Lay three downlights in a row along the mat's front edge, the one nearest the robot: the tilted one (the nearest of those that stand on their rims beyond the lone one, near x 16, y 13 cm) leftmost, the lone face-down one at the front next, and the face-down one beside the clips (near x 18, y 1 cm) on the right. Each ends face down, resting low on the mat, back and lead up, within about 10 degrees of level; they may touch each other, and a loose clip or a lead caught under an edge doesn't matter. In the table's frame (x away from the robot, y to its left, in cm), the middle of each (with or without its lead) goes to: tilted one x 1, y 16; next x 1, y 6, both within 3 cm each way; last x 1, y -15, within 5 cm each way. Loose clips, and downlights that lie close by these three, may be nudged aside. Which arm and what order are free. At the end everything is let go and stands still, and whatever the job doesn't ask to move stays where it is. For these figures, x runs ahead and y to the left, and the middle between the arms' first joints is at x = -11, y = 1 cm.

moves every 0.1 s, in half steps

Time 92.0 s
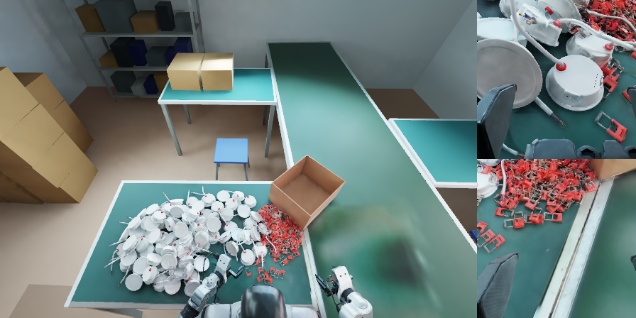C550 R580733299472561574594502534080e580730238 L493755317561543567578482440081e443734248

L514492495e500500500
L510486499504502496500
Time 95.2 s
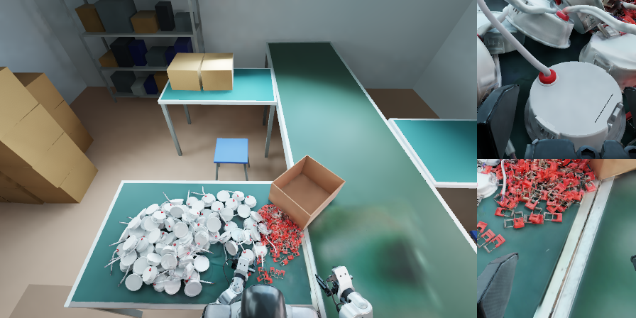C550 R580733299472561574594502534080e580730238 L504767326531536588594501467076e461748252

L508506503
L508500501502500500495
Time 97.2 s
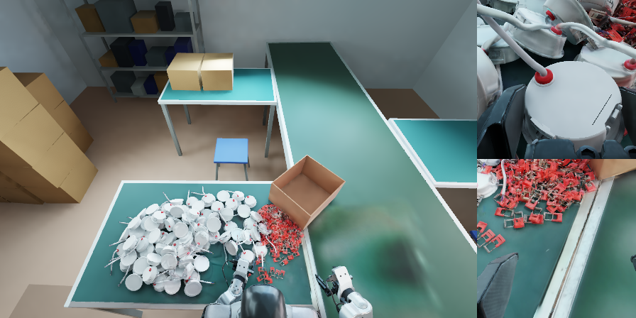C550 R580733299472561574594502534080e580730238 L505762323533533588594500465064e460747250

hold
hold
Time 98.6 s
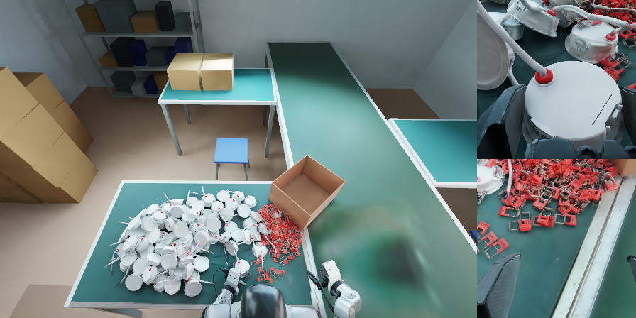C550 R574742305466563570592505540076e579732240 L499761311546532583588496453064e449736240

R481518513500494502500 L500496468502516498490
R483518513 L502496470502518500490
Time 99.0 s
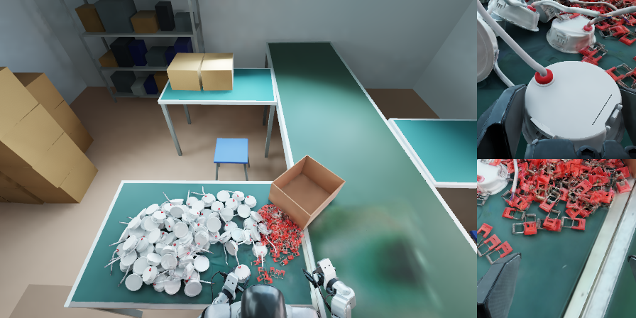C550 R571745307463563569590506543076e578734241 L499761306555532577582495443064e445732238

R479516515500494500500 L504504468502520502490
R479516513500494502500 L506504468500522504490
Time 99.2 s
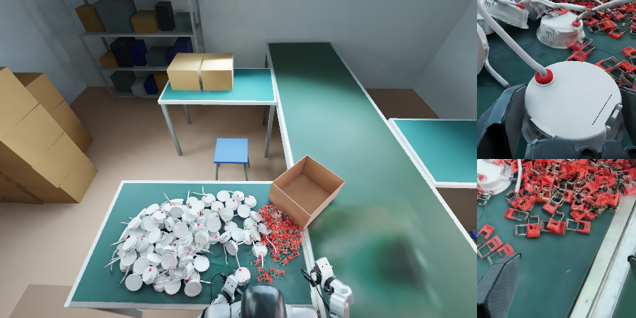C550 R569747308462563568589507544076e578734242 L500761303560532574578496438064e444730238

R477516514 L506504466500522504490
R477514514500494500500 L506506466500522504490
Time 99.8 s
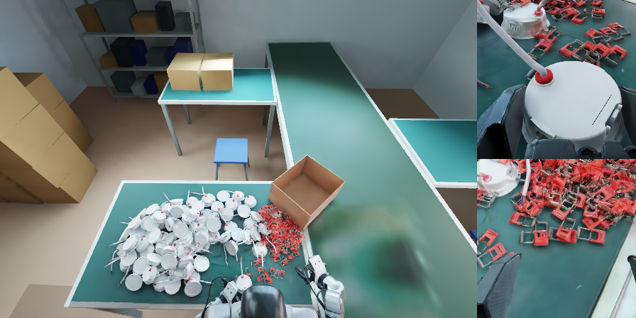C550 R564751311459563566587507548076e577736243 L502762295572532561565498424064e441726239

R471510512502492502500 L506520466498520502490
R471508512502492502500 L506522466496518502490
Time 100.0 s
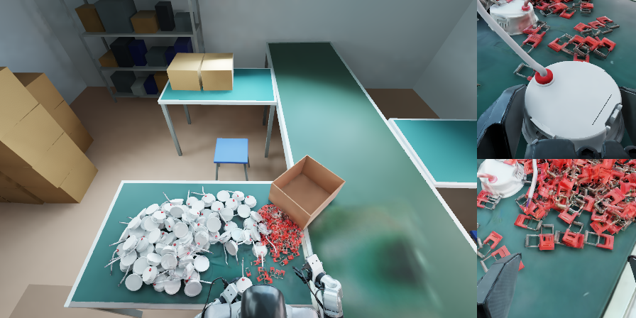C550 R561752312457562565586507550076e576736244 L502764293576533557561498421064e440725239

R471508512502492502500 L504522468496518502490
R471508512502494500500 L504518474498514502490
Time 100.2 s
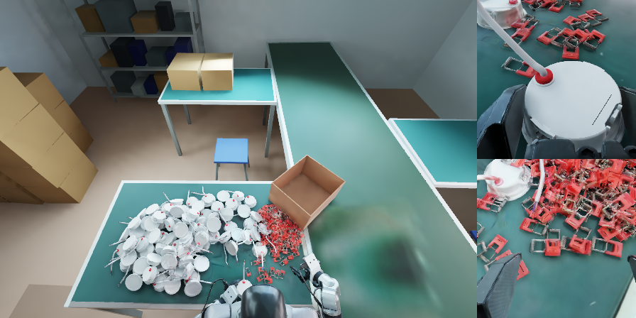C550 R559752313455562564585508552076e576737245 L503765291578533553557497418064e440725239

R471508510502494500500 L503516478498512502490
R471506510504492502500 L501510486498508502514
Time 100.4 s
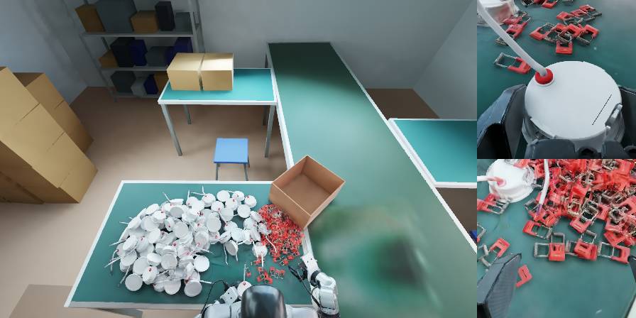C550 R556753314454562564584508553076e575738246 L503766290579534551554498416065e440725239

R469504510504492502500 L499506490498504500512
R469504512504492502500 L493498490498508500508
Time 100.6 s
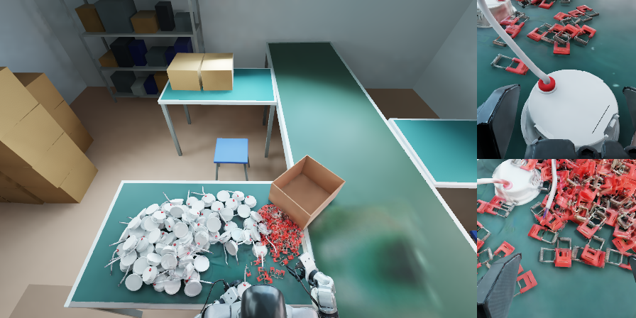C550 R554754314452561563583508555076e575738247 L503766289580533549553498415075e440725240

R469504510504492500500 L489490487498512500500
R471506510504492500500 L483482487500516502500
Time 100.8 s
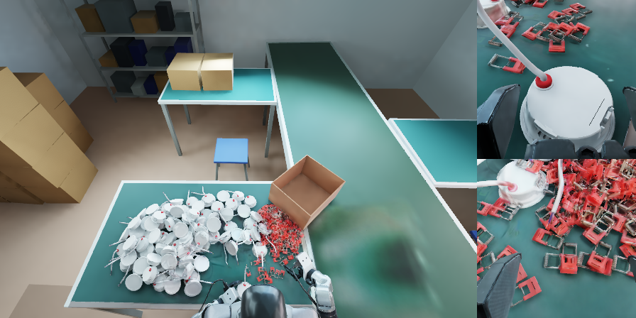C550 R552755315451560563582507557076e574739247 L502765288582534545549499413075e439723241

R469504510504494500500 L483476491500516500500
R469504510504494502500 L482476493500520500500
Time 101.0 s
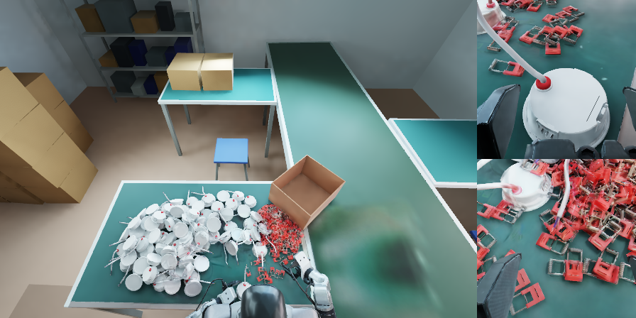C550 R549755316450560562581507558076e574739248 L501763287585534541543499410075e437720243

R468504508504494502500e499502508 L482476495500520502500
R476500506504494500500e502498504 L486484499500512500500
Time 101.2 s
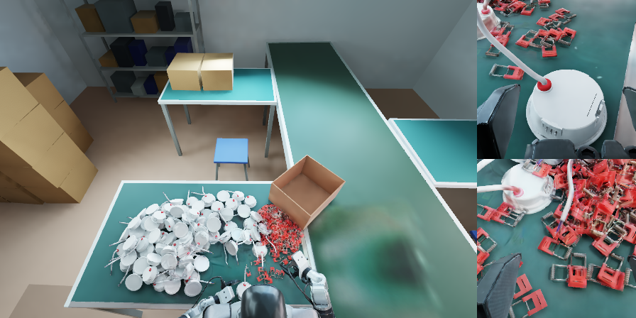C550 R548756316450560562581506559076e573740249 L500761287587535535538500407075e435718245

R476500506504494500500 L486486501500512502500
R478498507504494500500 L484488503498514502500
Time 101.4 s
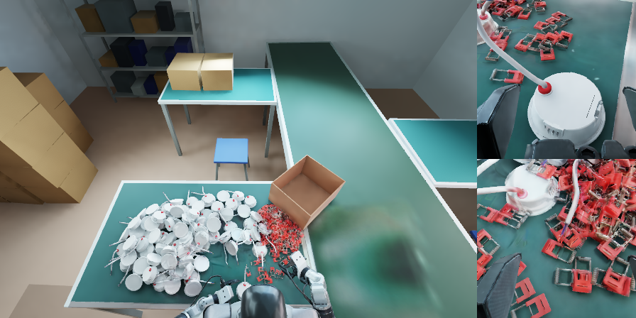C550 R546756317449560562580506560076e573740249 L499760287588535532534500406075e434716246

R478498507504494500500 L482490503498514504500
R478500505504494500500 L484488505498512502500
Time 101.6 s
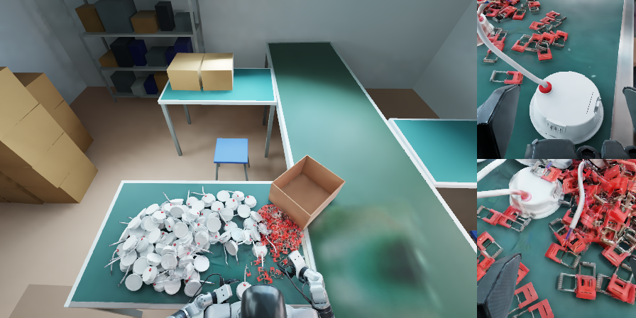C550 R545757317448559561579506561076e573740250 L498759287589536527529500404075e433714248

R478500505504496500500 L484490507498512504500
R478498505504496502500 L485492509498512504500
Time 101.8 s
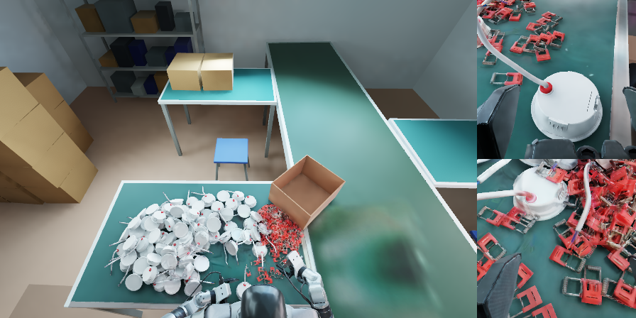C550 R543757317447559561578506562076e573740250 L497757287590537523524500403075e433712250

R480498507 L485494509498510504500
R482498505504496500500 L487494509498510504500
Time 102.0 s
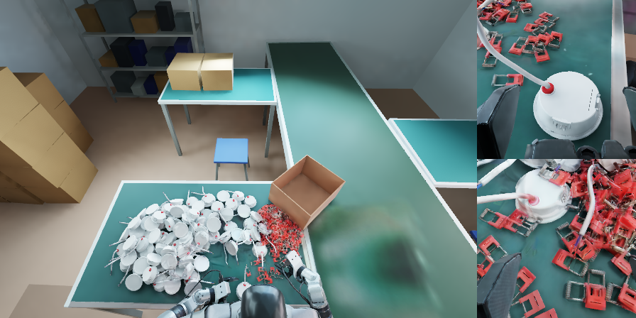C550 R542757318447559561578506563076e572741250 L497757287591537519521500402075e432711251

R484498505504496500500 L487494509496510504500
R484496505 L487494509498508504500
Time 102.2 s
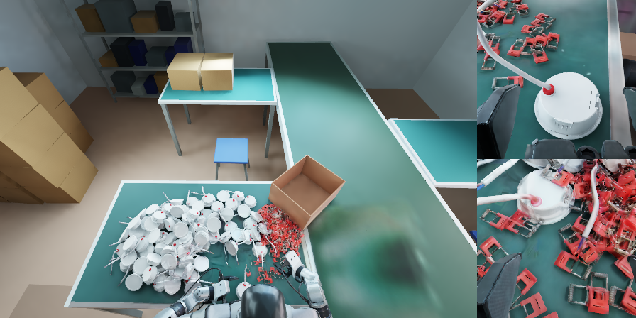C550 R541757318446559561577505563076e572741251 L496756287591538515517499401075e432710253

R486496505 L487496509496506504500
R486496505504496502500 L489498509498506504500
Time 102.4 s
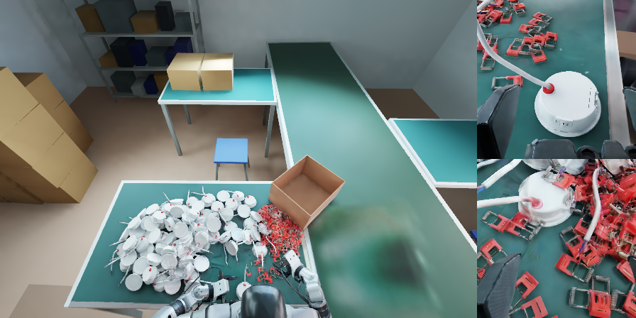C550 R540758318446559561577505564076e572741251 L496755288591539513514499401075e432709254

R486496505 L489496511498506502500
R488496505 L489500509
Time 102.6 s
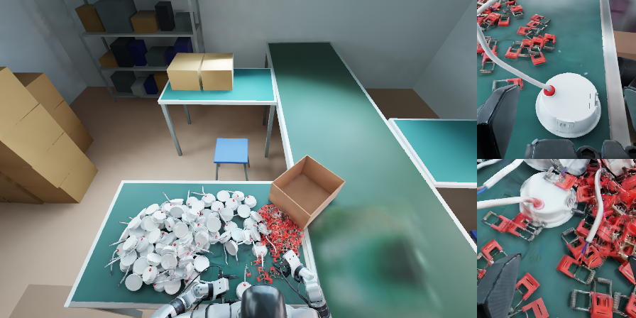C550 R540758318446558560577505564076e572741251 L496755288592538510512498401075e432709254

R488496505 L489500509498504504500
R488496505 L491498509498506504500
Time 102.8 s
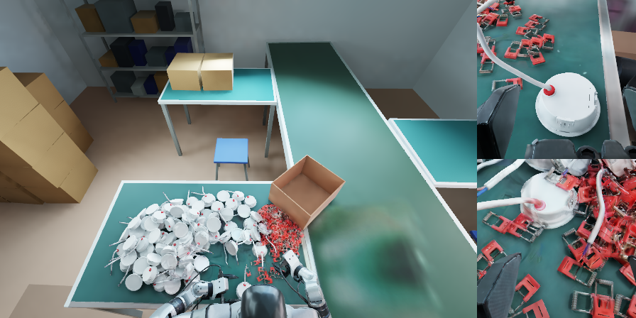C550 R539758318445558560576505564076e572741251 L495754288592539508510498401075e432709255

R486496505504498500500 L491496509498508504500
R486496503 L489496509496506502500
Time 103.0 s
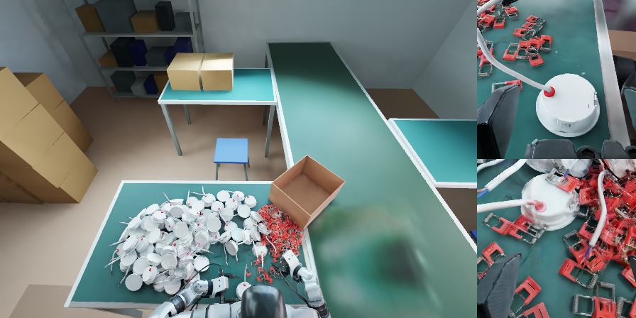C550 R539758318446558560576504564076e571741251 L495754288592539505507497400075e432708256

R484496503 L489496509496506502500
R484494503504496500500 L489496509496506502500
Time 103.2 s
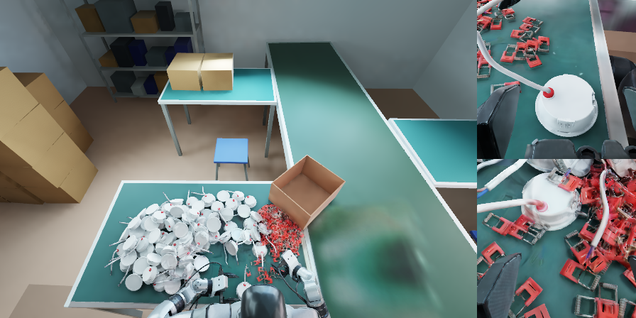C550 R538758318446558560576504564076e571741252 L495753288592539502504497400075e432708257

R484494505506496500500e504498506 L489496509496506504500
R486494503506496502500 L489498509
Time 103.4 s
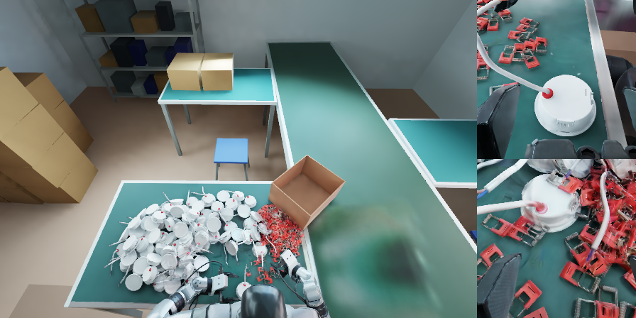C550 R538758319446558561576503565076e571741252 L495752288592539500501495400075e432708257

R490492503 L491500509
R492494501 L493502511
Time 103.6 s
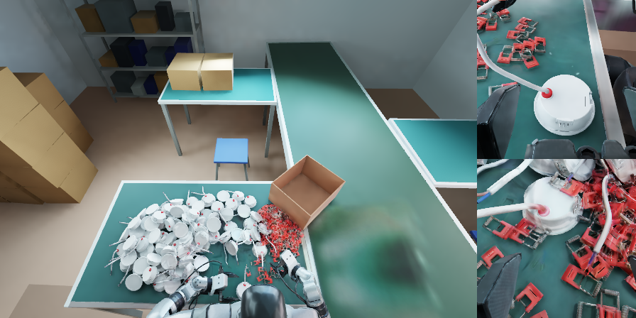C550 R537758319446557561576503565076e572741252 L495752288592539499501495400075e432708258

R494494500 L493502509
R496494502 L493502509
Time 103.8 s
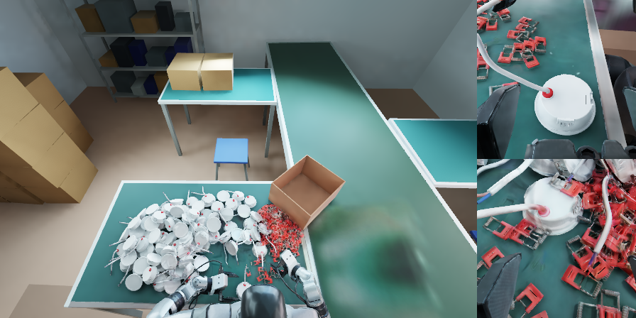C550 R537758319445557561576503565076e572741252 L495752288592539499501495400075e432708258

R496496500 L493502509
R496496500 L495502508
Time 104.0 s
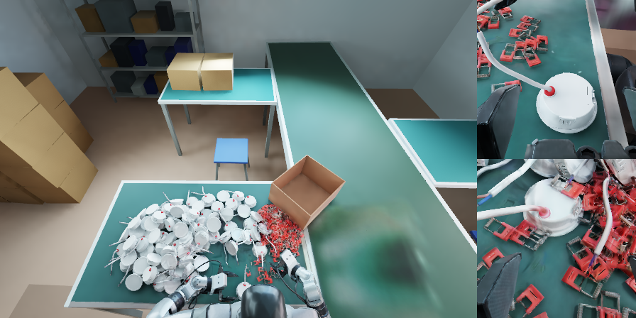C550 R537758319445557561576503565076e572741252 L494752289592540500502495400075e432707258

L496502504
hold
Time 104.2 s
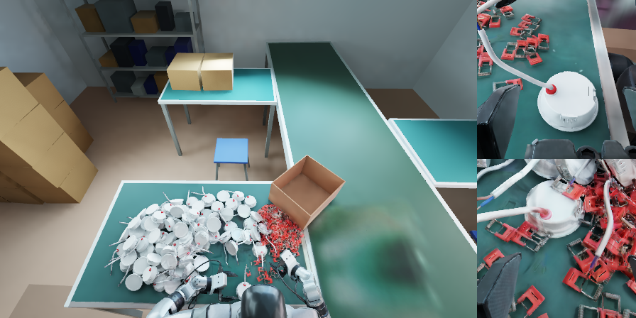C550 R536758319445557561575502566076e572741252 L494753289592540500502495400075e432707258

hold
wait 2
L500500500502502500500e500504500
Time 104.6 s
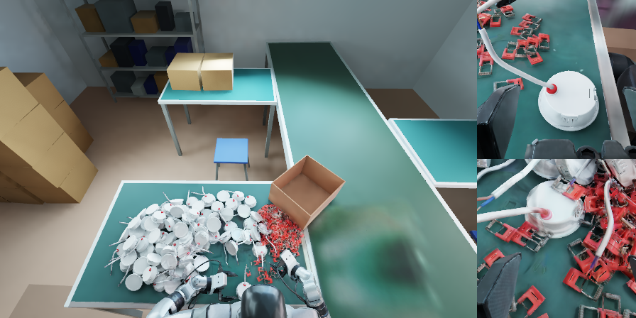C550 R536758319445557561575502566076e572741252 L494753289592540500502495400075e432707258

L500500502e500504504
L500502506504506500500e501506508
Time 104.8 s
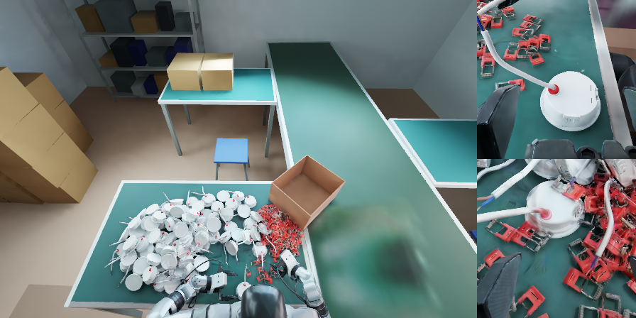C550 R536758319445557561575502566076e572741252 L494752290592540500501496400075e432708258

L500506506504508502500e501506512
L500508506506510504500e501506514
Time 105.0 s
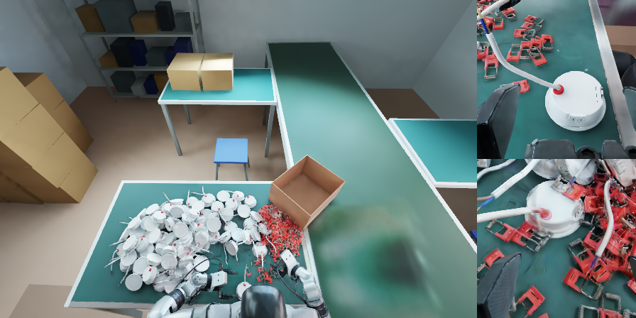C550 R536758319445557561575502566076e572741252 L494753291591541499499498400075e432708260

L500510506506512506500e501506516
L499510508509514507500e501506522
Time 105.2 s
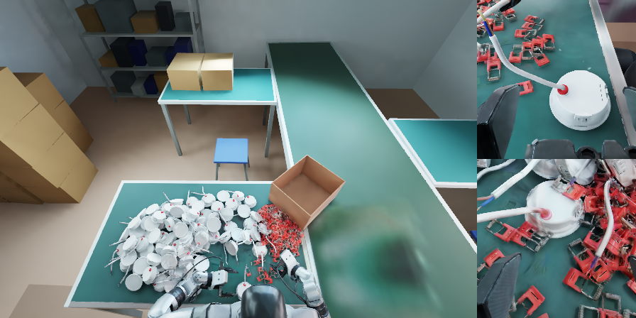C550 R536758319445557561575502566076e572741252 L494753293591542497496501400075e432709261

L497512510509516507500e502506524
L495516512509518509500e504504528
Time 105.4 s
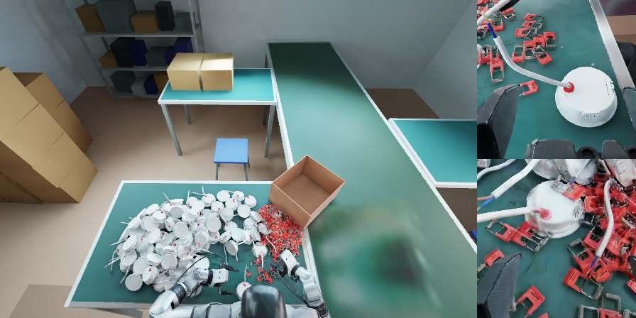C550 R536758319445557561575502566076e572741252 L494753294590544494491504400075e432709264

L493516517513518513500e504502532
L489516517511518515500e504500532
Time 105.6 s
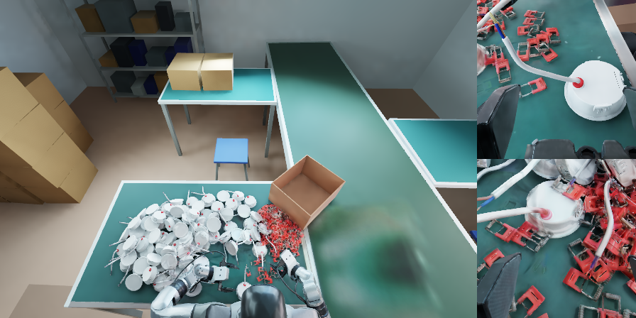C550 R536758319445557561575502566076e572741252 L494754297588547491486509401075e432709267

L487516519511520517500e506496532
L484514525513520519500e506492534
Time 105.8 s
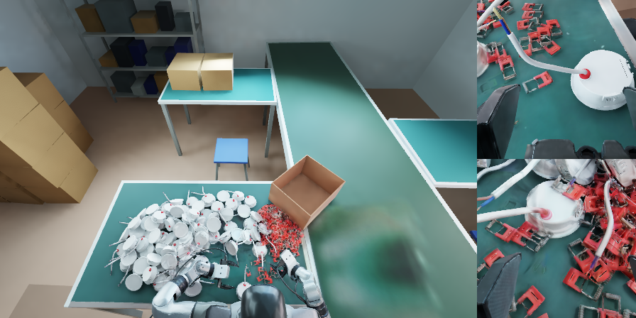C550 R536758319445557561575502566076e572741252 L493754299585552489479512403075e433709270

L480514525513518521500e506490534
L478512528513518521500e508486532
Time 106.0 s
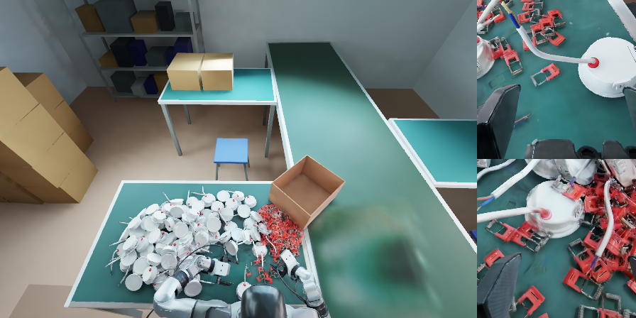C550 R536758319445557561575502566076e572741252 L492755302581558486473516405075e434708273

L474508532516516523500e508482532
L470506534516516525500e508480530
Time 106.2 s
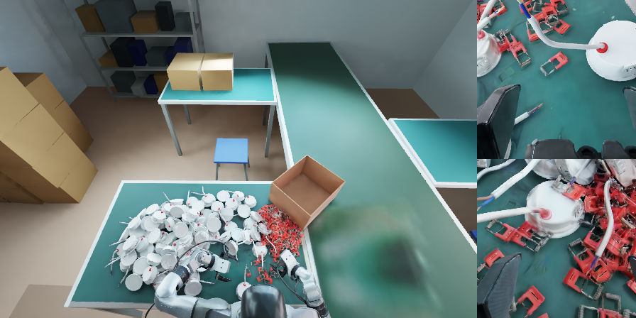C550 R536758319445557561575502566076e572741252 L490755305576563486467519408075e434706276

L466506534514514525500e508480526
L466500538516510525500e508478524
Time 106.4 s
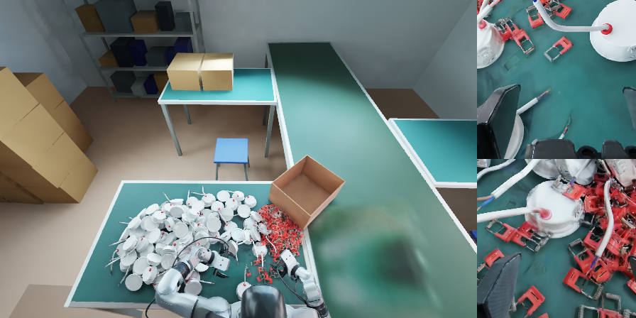C550 R536758319445557561575502566076e572741252 L487754309570570486461521410075e435704278

L466498536514508525500e507476520
L466494534514508525500e507476518
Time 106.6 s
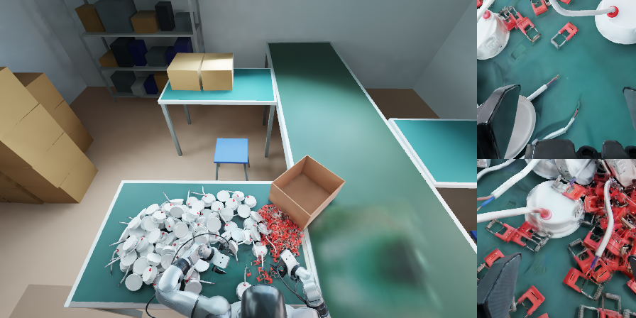C550 R536758319445557561575502566076e572741252 L485753312565575487457523413075e436702280

L462492537514506525500e507476516
L464490534514504523500e507478512
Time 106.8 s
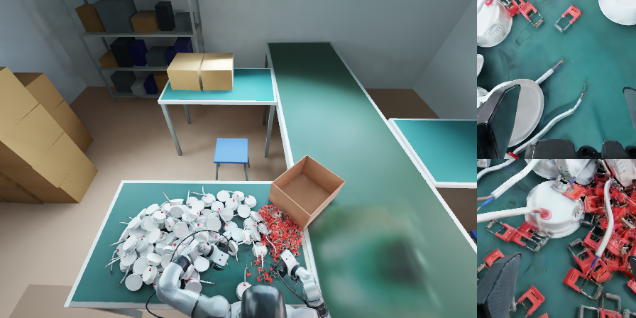C550 R536758319445557561575502566076e572741252 L482752315560580489454523414075e436700281

L466488532511502519500e507480510
L470488528511502517500e505482508
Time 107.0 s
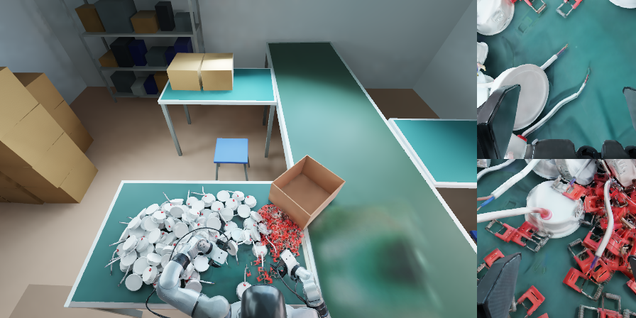C550 R536758319445557561575502566076e572741252 L480751318555583491452523416075e437698282

L474490524509502513500e504484506
L481492519509502511500e504488504
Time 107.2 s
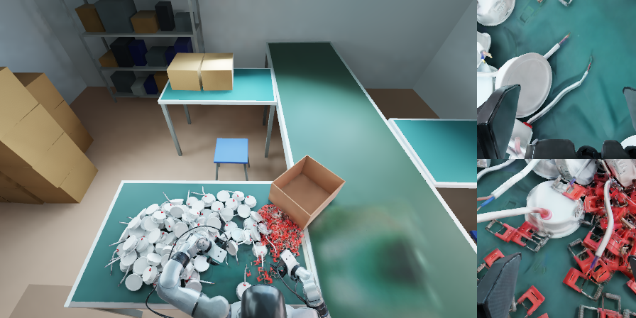C550 R536758319445557561575502566076e572741252 L478750319552585493451523416075e437697282

L487494515507500508500e502492502
L493496511504500504500e502496502
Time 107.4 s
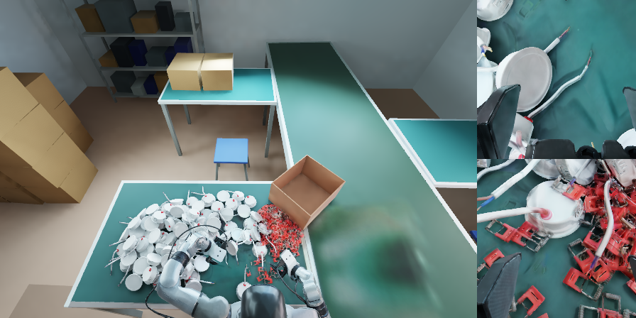C550 R536758319445557561575502566076e572741252 L477750320551586493450523417075e437696282

L495496508
L497494508
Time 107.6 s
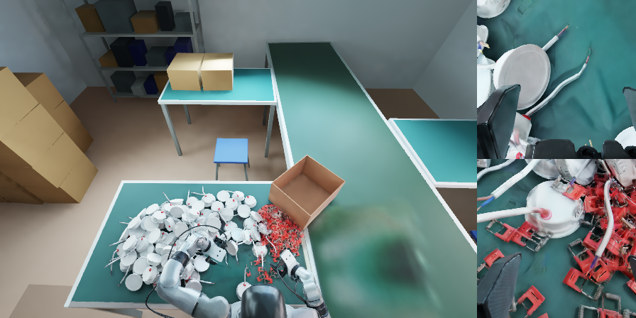C550 R536758319445557561575502566076e572741252 L477751320550586493450523416075e437696282

L501492508
L501492510
